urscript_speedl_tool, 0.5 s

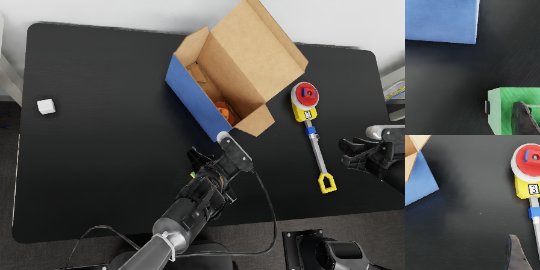R 495 570 152, -10 79 61, 99 1 15, 30. L 206 680 102, 37 86 36, 69 0 -73, 18. Camera 850, 24 94 25, 97 -25 0

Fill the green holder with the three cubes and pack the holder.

speedl(in_tool([0.000, 0.000, 0.000, 0.00, 0.00, 0.00]), a=5) # right
rq_move(179) # right
speedl(in_tool([-0.041, 0.000, 0.036, 0.00, -0.10, 0.01]), a=5) # left
rq_move(255) # left
